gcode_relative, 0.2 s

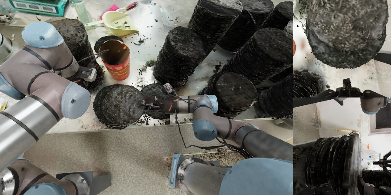R 342 -19 126, 18 92 -35, 7 34 94, 45. L 391 226 187, 0 0 -100, -98 21 0, 0. Camera 82 2 749, 43 -7 -90, -8 -100 4

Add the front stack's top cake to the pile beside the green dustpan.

T1 G91 G1 X-0.2 Y-0.3 Z0.2 A0.1 B-0.1 C0.0 S17.9
T2 G91 G1 X0.0 Y0.0 Z0.0 A0.0 B0.0 C0.0 S0.2
